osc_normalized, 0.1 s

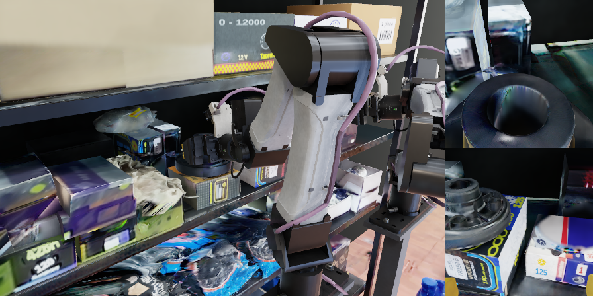R 187 -231 212, 97 16 -18, 16 -99 0, 74. L 370 83 138, 96 -14 -24, -14 -99 0, 93. Camera -245 586 420, 70 -63 -34, -67 -74 0

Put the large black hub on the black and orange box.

[0.000, 0.000, 0.000, 0.000, 0.000, 0.000, -0.58, -0.019, 0.007, -0.011, 0.003, 0.016, 0.007, -1.00]
